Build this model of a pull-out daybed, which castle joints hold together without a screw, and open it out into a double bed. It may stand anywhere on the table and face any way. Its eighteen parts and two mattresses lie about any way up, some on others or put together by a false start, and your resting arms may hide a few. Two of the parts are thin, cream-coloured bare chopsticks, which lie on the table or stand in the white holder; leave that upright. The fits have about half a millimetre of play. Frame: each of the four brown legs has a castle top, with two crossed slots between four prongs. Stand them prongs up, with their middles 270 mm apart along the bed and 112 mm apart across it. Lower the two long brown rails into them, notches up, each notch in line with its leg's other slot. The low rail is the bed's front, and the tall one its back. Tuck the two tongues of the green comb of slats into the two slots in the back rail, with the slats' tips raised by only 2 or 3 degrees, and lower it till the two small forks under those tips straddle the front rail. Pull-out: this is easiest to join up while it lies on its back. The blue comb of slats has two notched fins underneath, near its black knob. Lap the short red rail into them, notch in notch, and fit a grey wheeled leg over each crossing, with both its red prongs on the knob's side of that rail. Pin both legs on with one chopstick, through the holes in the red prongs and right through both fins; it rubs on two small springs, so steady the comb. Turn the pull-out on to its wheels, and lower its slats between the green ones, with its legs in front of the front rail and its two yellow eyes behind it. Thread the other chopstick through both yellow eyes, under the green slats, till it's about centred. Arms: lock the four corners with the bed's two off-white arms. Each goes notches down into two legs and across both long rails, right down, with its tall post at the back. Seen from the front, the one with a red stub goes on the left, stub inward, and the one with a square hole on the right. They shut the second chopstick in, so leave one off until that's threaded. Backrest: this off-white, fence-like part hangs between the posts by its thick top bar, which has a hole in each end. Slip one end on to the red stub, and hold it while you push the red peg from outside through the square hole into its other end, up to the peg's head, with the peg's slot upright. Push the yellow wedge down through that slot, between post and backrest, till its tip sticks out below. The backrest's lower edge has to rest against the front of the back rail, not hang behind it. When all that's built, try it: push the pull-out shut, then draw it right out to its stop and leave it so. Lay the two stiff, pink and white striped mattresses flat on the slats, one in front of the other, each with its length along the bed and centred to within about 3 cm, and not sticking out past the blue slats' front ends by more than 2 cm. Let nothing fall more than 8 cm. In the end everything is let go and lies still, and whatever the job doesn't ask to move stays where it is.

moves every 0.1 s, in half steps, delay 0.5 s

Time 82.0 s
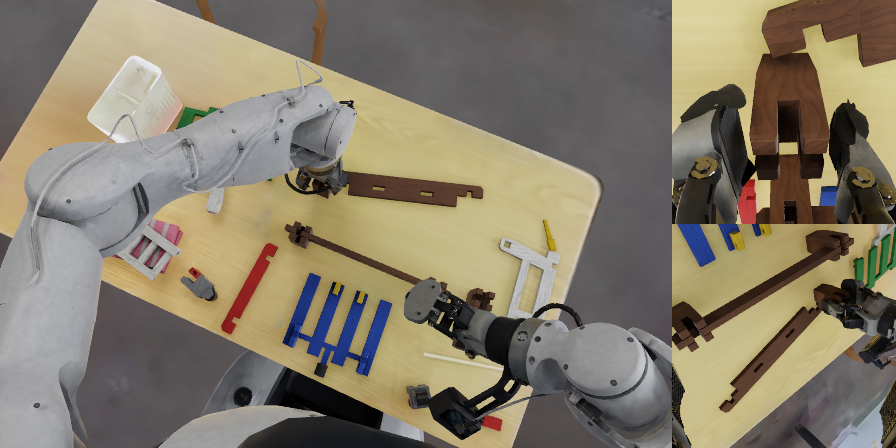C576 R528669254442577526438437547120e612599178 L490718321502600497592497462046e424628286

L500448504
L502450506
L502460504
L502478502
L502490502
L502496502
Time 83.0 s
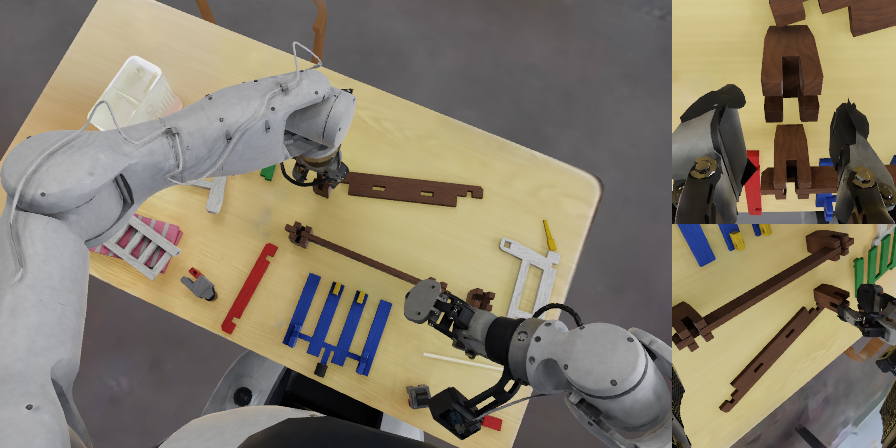C576 R528669254442577526438437547120e612599178 L490708321501600497592498462046e422623288

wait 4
R508510502496510496460
R518520505492518494460
R532540506482534491460
R549556512473550485460
R557566513469556483469
R559568513467558484483
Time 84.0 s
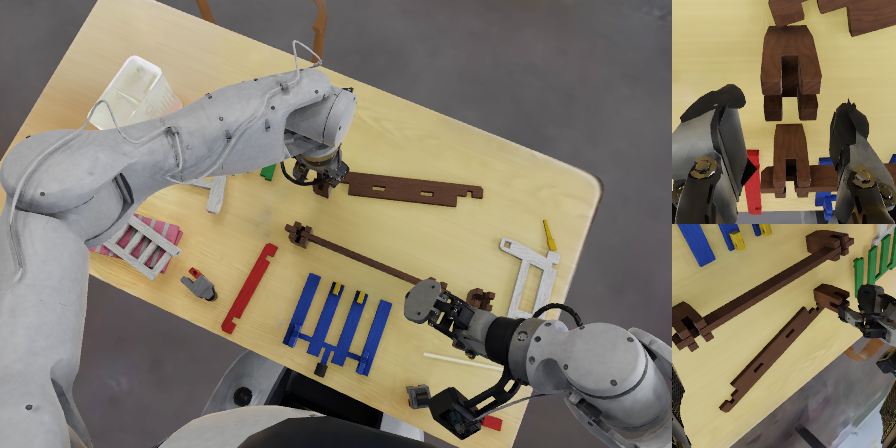C576 R529669254444578527439438549109e612599178 L490708321501600497592497462046e422623288

R561572513467560482500e487490563
R559572515467560482500e483486573
R565572515467560480500
R565570517467560480500
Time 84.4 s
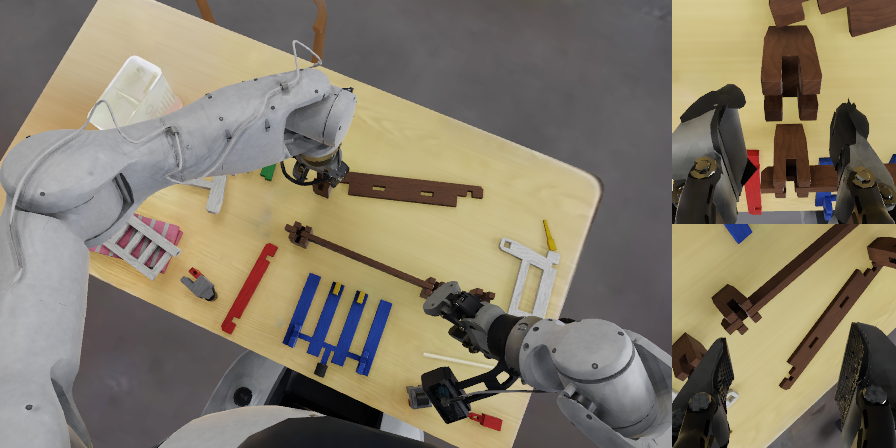C576 R538679257461587529455454576051e612600182 L490708321501600497592497462046e422623288

R559570513467558482500
R557566515469554481500
R543550510477540487500
R528534507486526491500
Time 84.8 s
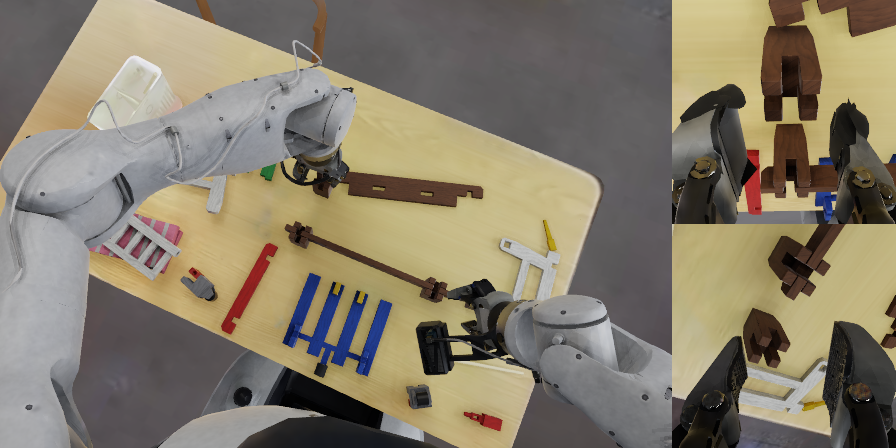C576 R551693260483597520491479597047e609600194 L490708321501600497592497462046e422623288

R514518501494512496500
R504508502
hold
hold
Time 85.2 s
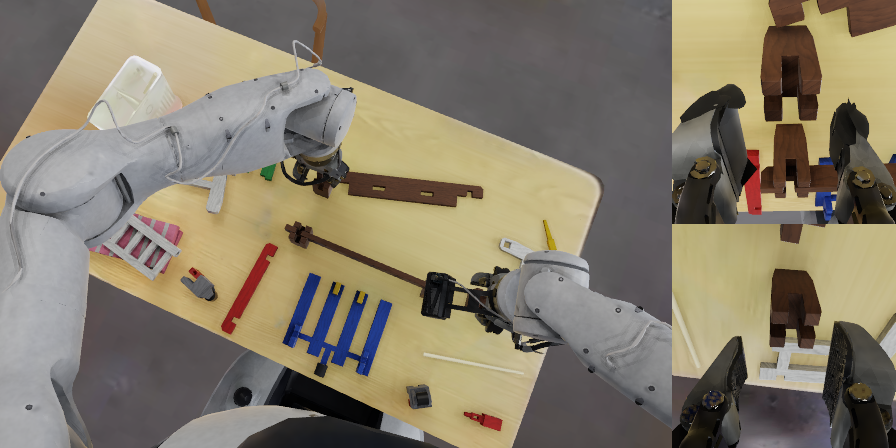C576 R561705263499600502526498597047e604602206 L490708321501600497592497462046e422623288

hold
R500510498
R502518498
R500532498
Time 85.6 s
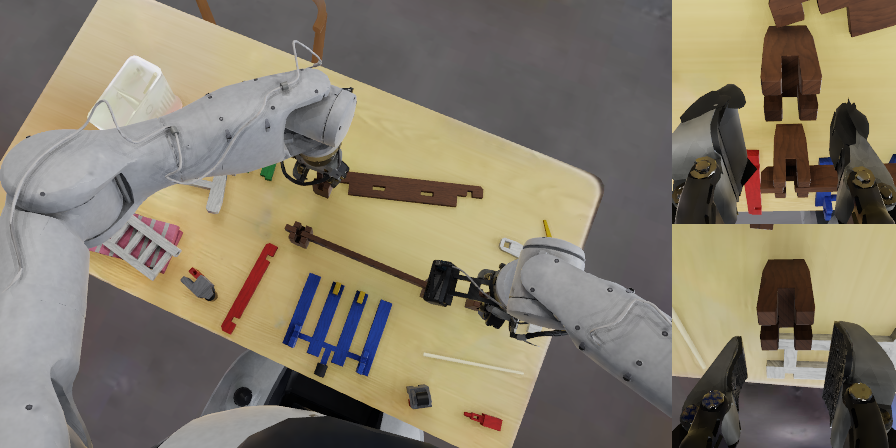C576 R563707263501600499531500595047e602603209 L490708321501600497592497462046e422623288

R500540498
R500540496
R500534498
R498524500
R498514498
R500506498
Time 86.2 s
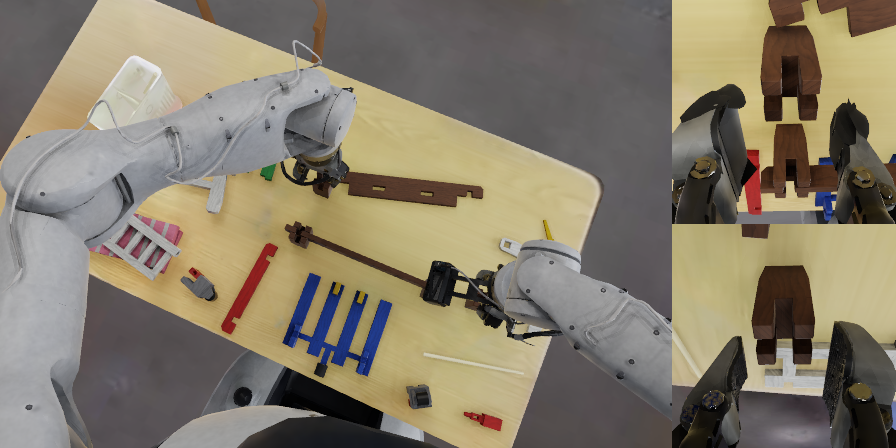C576 R563713263501600500531500595047e602606210 L490708321501600497592497462046e422623288

hold
R500502500500502500460
R500502500500500500460
R500500500498500500464
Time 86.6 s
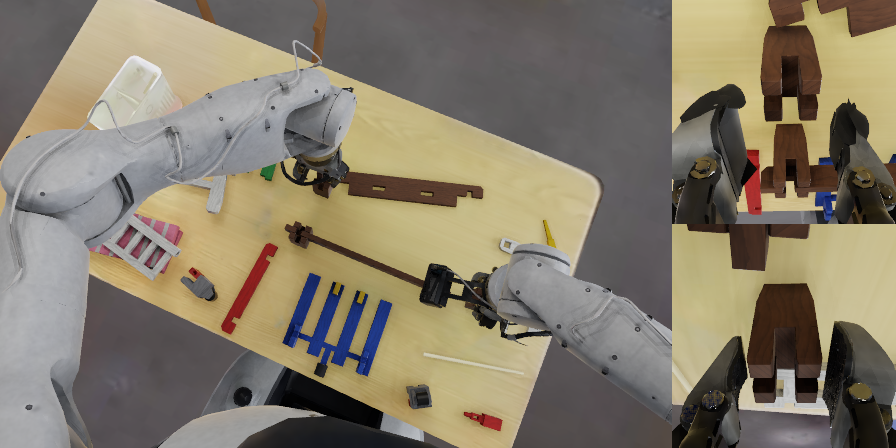C576 R563717263501600499531500595047e601608211 L490708321501600497592497462046e422623288

R500500500498500500464
R500500500500500500464
R500496498
R500492498
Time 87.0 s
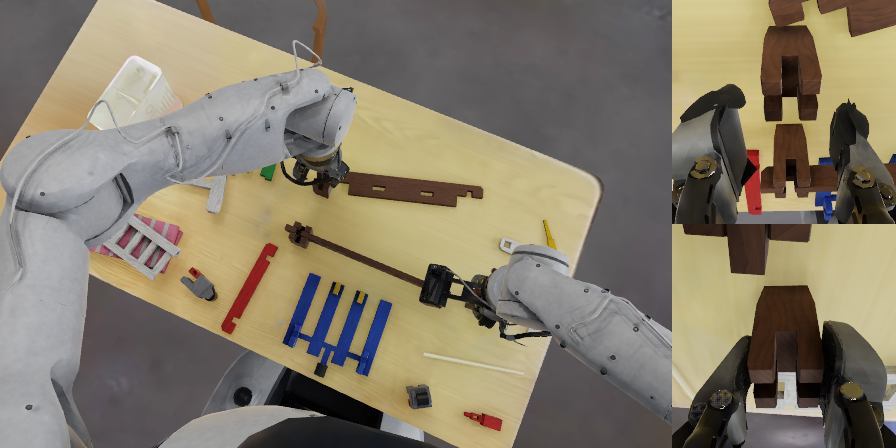C576 R563718263501600500532500595037e601609212 L490708321501600497592497462046e422623288

R500478500
R500466502
R500456504
R500452502
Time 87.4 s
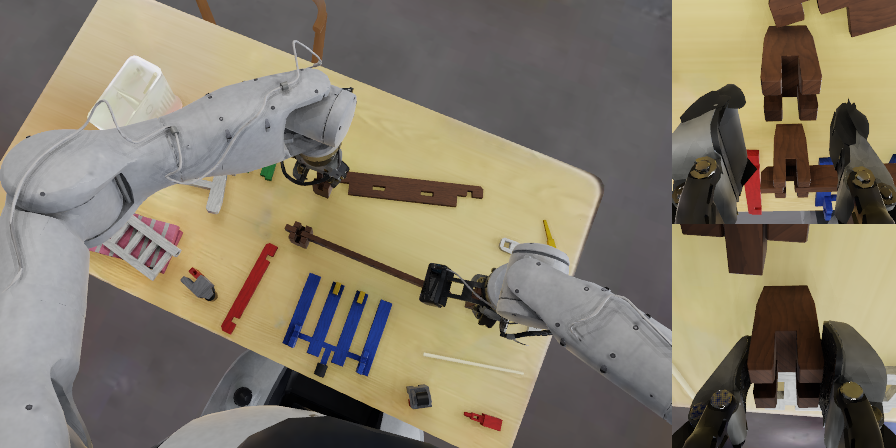C576 R563718263501600499531501595037e601608212 L490708321501600497592497462046e422623288

R500460504
R500472504
R500484502
R500492500
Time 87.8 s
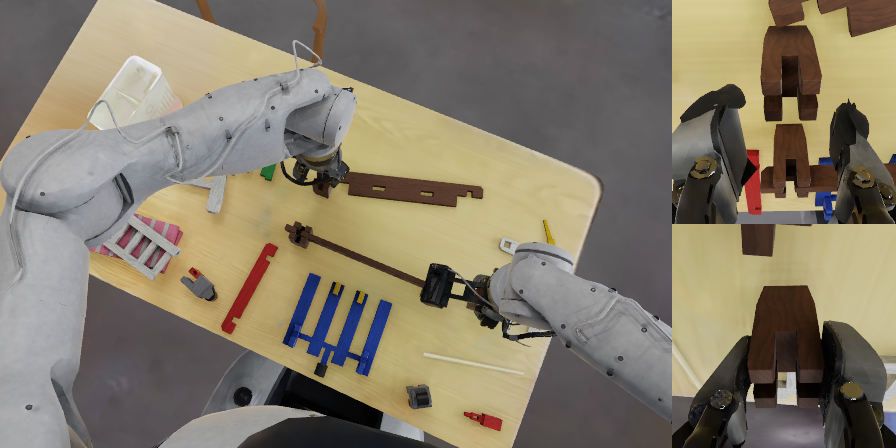C576 R563711262501600498532501595037e602606210 L490708321501600497592497462046e422623288

hold
hold
hold
R495500520500502500490
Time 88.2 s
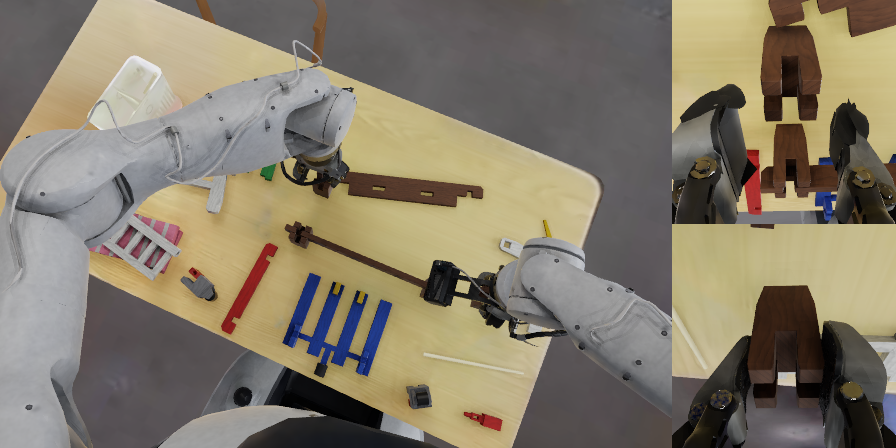C576 R563707263501600499532501595037e602603209 L490708321501600497592497462046e422623288

R488504539
R476510577502506500490
R465516602502510500490
R459518614502510500490
R461522610500508500490
R474530579500506500490
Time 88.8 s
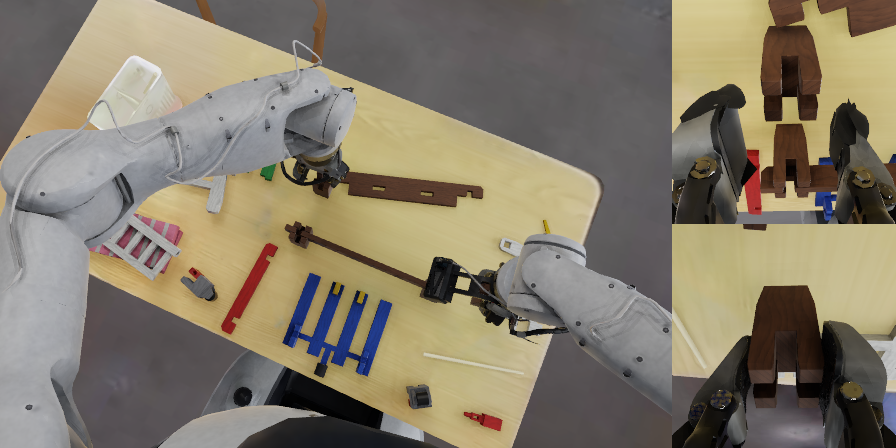C576 R562707266501600499532501595037e599604213 L490708321501600497592497462046e422623288

R482534551502506500490
R491530520
R494522506
R498512500
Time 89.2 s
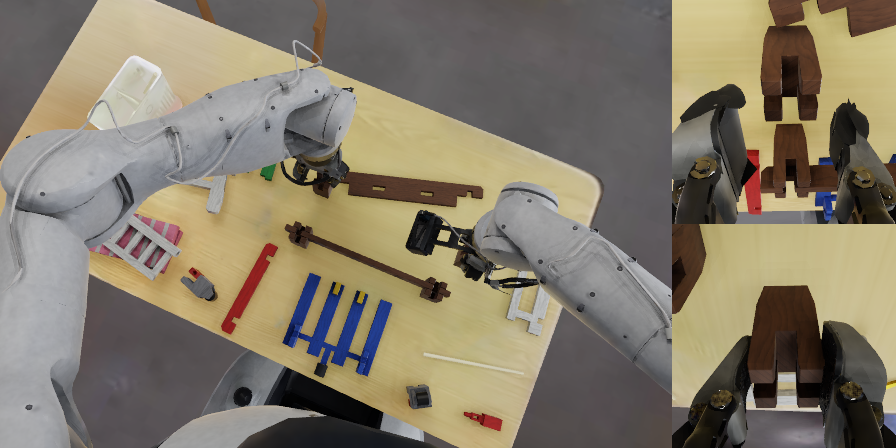C576 R555710287501600500538500592037e589608225 L490708321501600497592497462046e422623288

R498506498
hold
hold
hold
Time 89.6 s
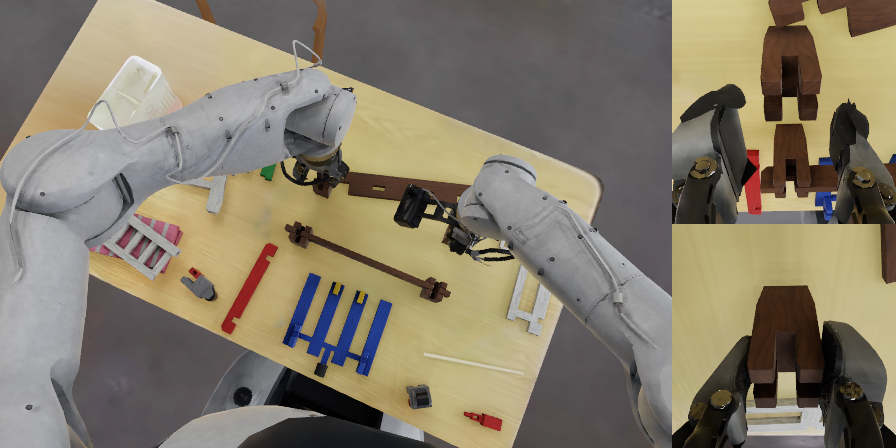C576 R553715294501600501541499591037e581613231 L490708321501600497592497462046e422623288

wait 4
R500504500
R500508500
R500510500
R502510500
R502506500
hold
hold
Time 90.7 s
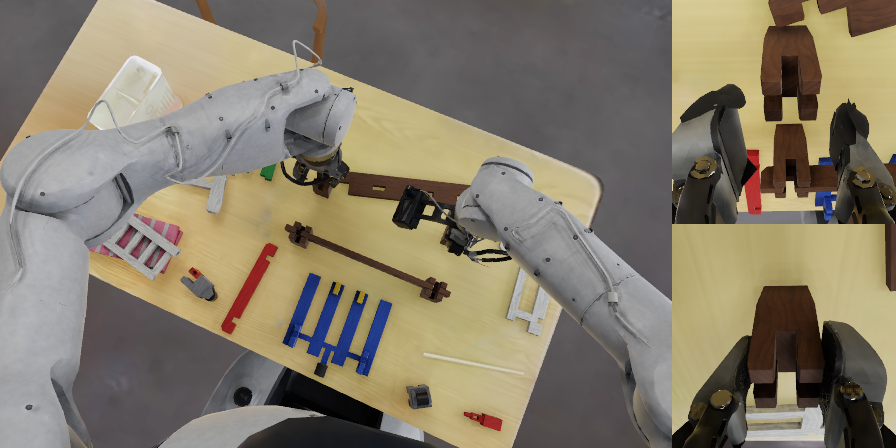C576 R553716293501600500541499591037e581614231 L490708321501600497592497462046e422623288

hold
R500500502500500500514
R500500502500500500511
R500500500500500500509
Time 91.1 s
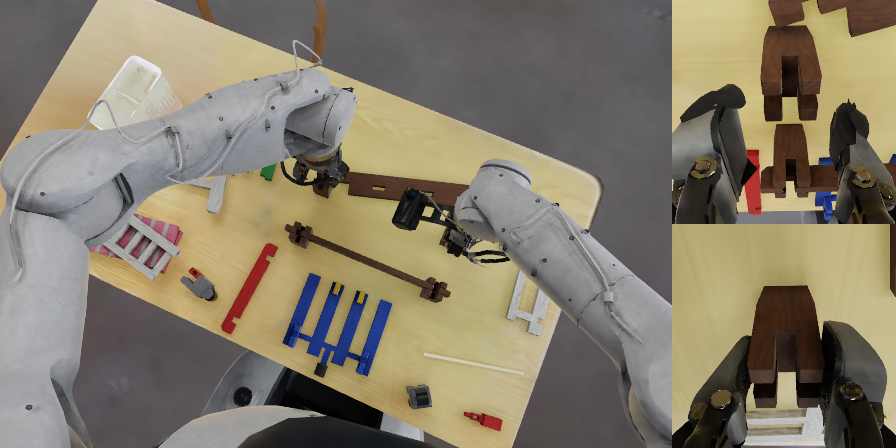C576 R553718293501600500541499591037e580615231 L490708321501600497592497462046e422623288

hold
hold
hold
hold
R500492500
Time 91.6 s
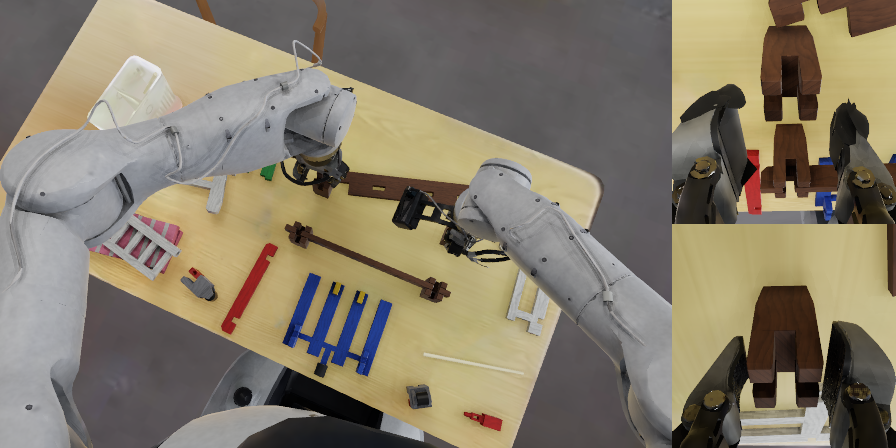C576 R553718294501600500541499591046e580615231 L490708321501600497592497462046e422623288

R500484500
R500464500
R502448502
R502448504
R502458504
R502478504
R502490504
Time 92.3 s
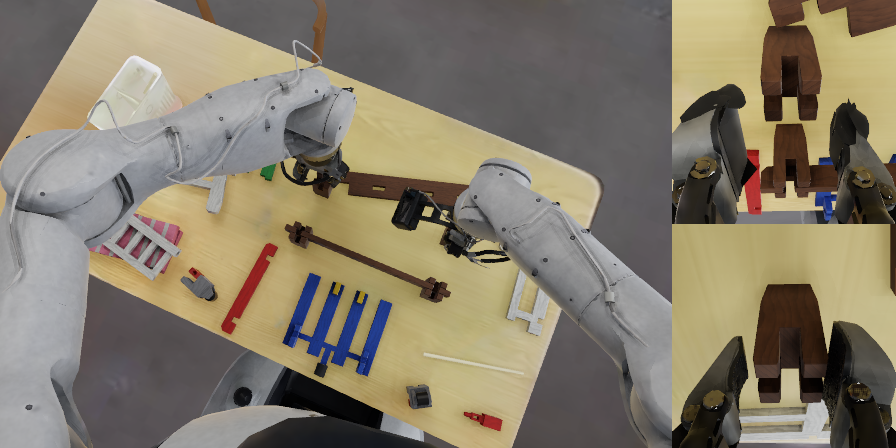C576 R553715293501600500541500591046e581613231 L490708321501600497592497462046e422623288

hold
hold
hold
hold
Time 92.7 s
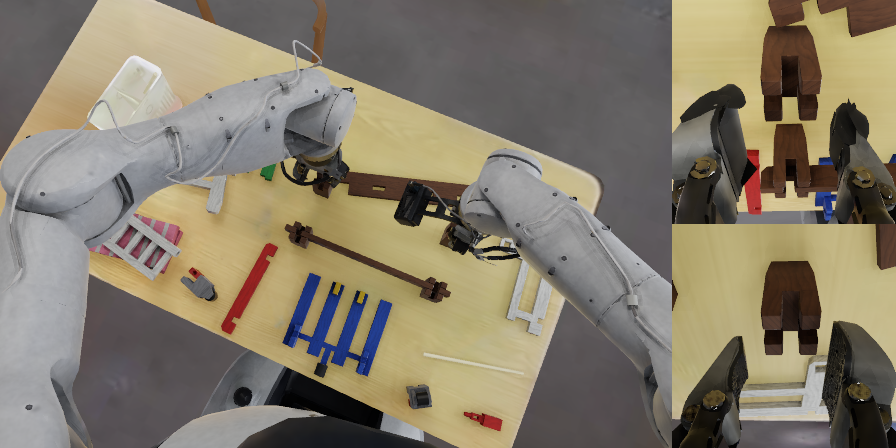C576 R553708293501600500540499591046e583609230 L490708321501600497592497462046e422623288

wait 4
R494494492500506508500 L502484500500502500512
R489488484501514514500 L504468500502504500512
R483476473501530528500 L518456503504524496508
R474466461504542542500 L530456503506540492500
R474460455504548548500 L548472504509560488500
R470458449504550550500 L562488503511574485500e526480507
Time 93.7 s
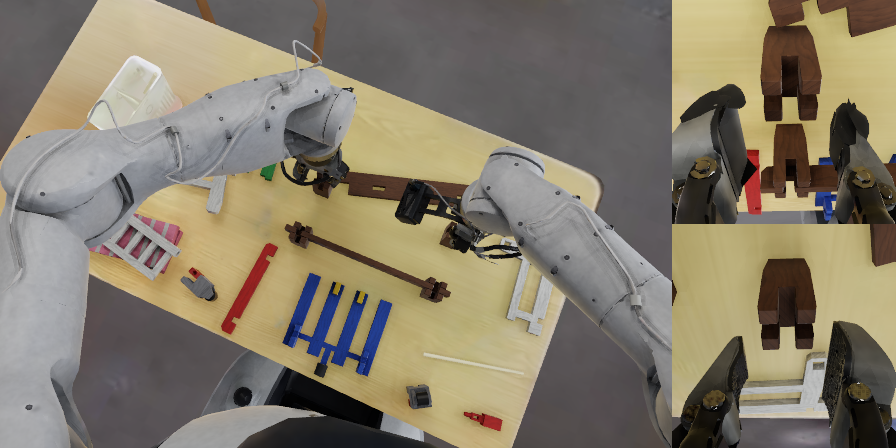C576 R552707293499600500542500591046e586609228 L490707321501600496592497462050e422622288

R470460451504548548500 L566498501511580485500e532486506
R472464449504546546500 L564498507513580485500
R478474461502534534500 L562502507511578485500
R484484469501522524500 L564502505511578485500
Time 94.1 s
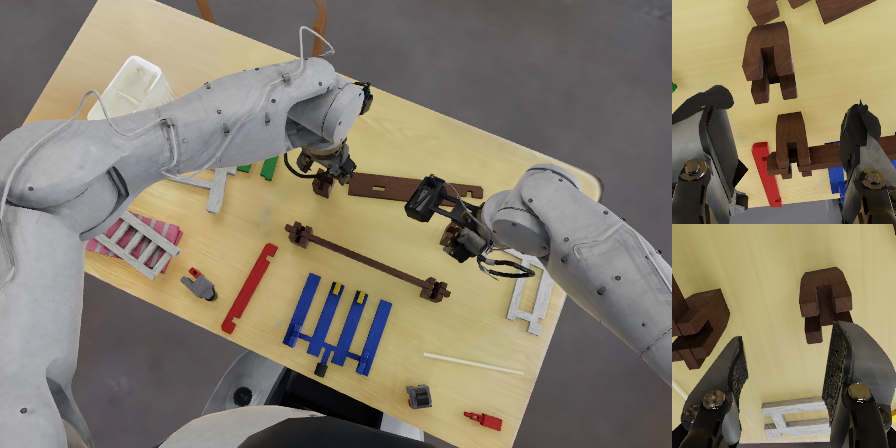C576 R548701286474596506564513576046e596609217 L496699321507600499578494438057e423619289

R489494486501510512500 L552520506509566488500
R498500492 L542536504508552492500
R498502498 L520566503504528496500
L508586498502512498500e531550480
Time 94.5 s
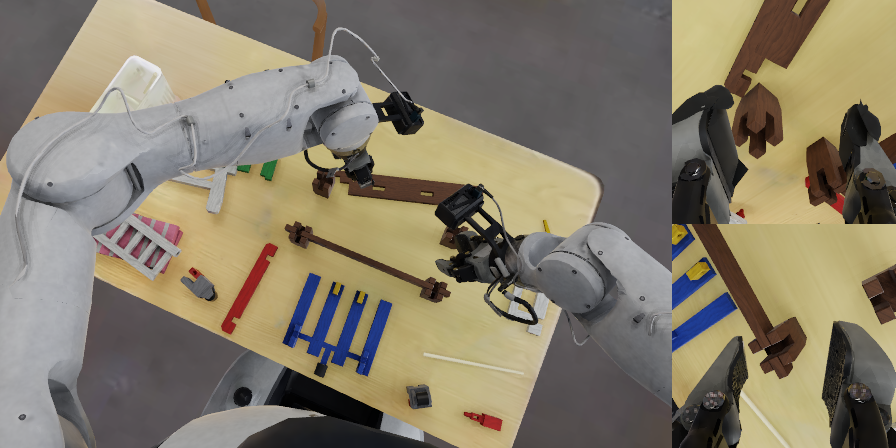C576 R543693278450584521578533554046e606610201 L510699321518598500529494404057e429617290

L496578496e521546481
L500556492
L500524498
L496510500
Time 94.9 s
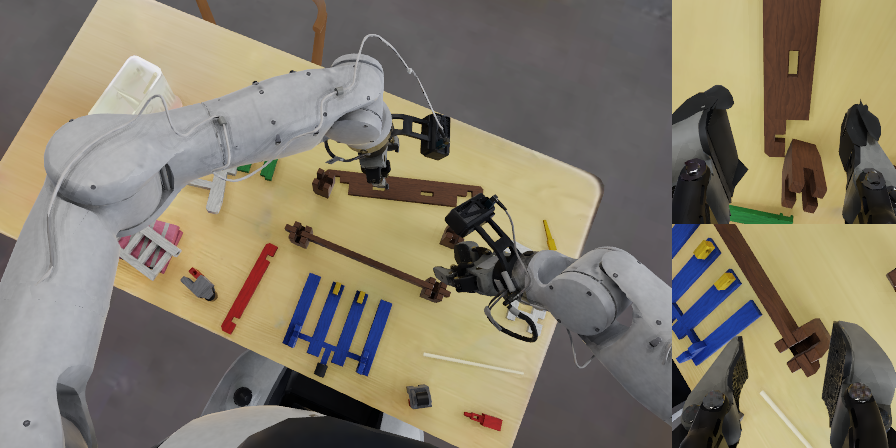C576 R542692276447581524578536550046e608611196 L520704322526597497490500400057e437619289

L498504500
hold
hold
hold
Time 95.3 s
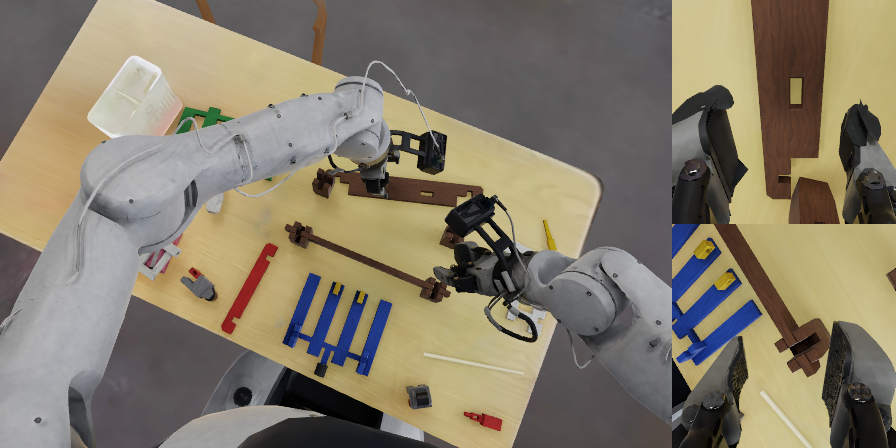C576 R542692276447581524578537550046e608611196 L520716322525597497489500401057e440625287

hold
hold
hold
hold
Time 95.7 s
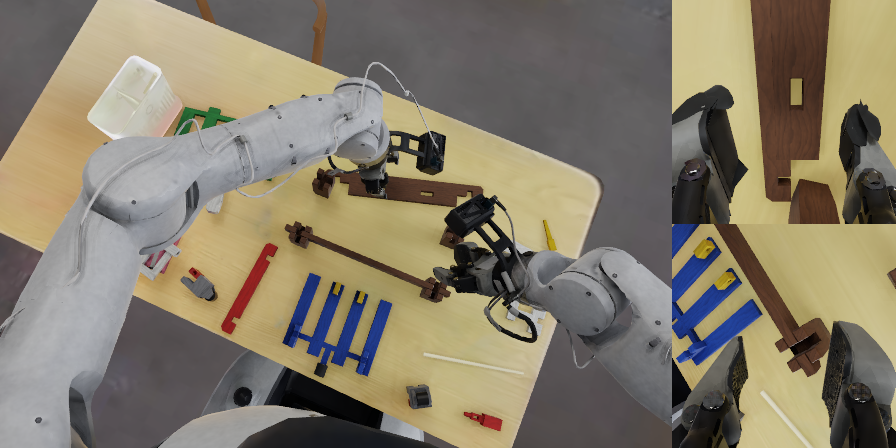C576 R541692276447581524578537550046e608611196 L520716322525597497489500401057e441626286

hold
L502508500
L504516498
L508530496
L510540498
L508538498
L506534498
L504522500
L502514498
L500504500
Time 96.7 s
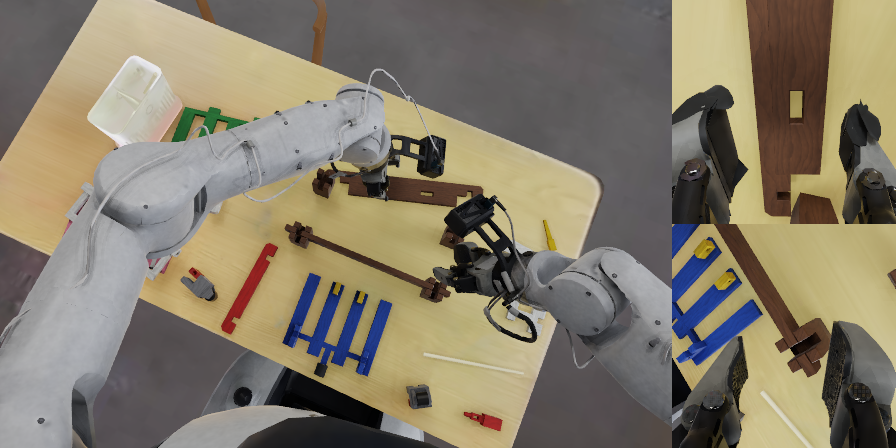C576 R541692276447581524578537550046e608611196 L522721322526597497488500401057e444628285

hold
L500500500500500500460
L500500500500500500460
L500500500500500500460
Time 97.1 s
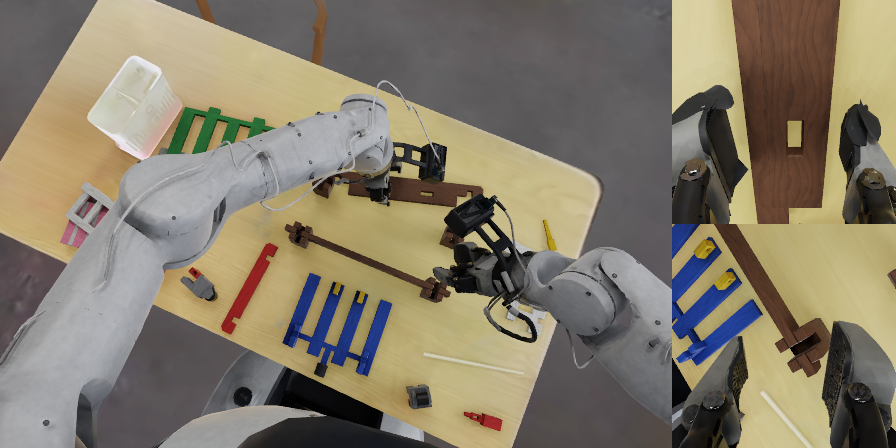C576 R541692276447581524578537550046e608611196 L523726322525597497489500401057e448630283

L500500500500500500460
L500500500500500500460
L500496500500504500490
L500492500500508500490
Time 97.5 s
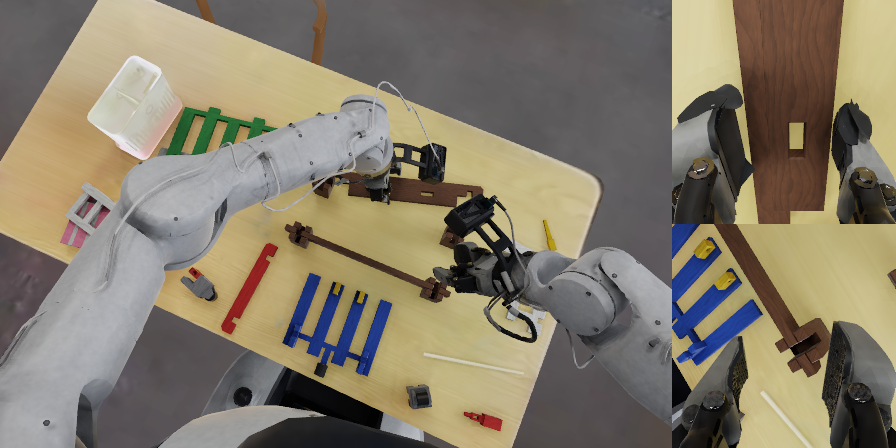C576 R541692276447581524578537550046e608611196 L522726321525597497489500401048e448630283

L500478502500512500490
L500466506500514500490
L502452506500514500490
L502444504502512500490
